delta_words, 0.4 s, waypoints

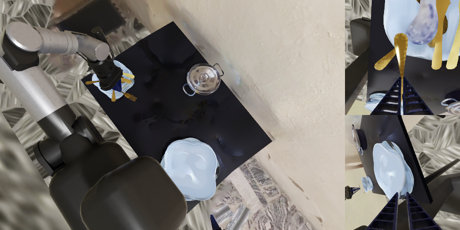R 165 968 -195, -13 65 74, 12 76 -64, 18. L -252 955 367, 12 97 -20, 52 12 85, 6. Camera 1098, 0 97 25, 100 0 0

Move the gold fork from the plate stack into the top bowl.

R right 0 tipaway 0 open 1 L left 43 down 9 away 45 tipnear 1 ccw 4 close 6
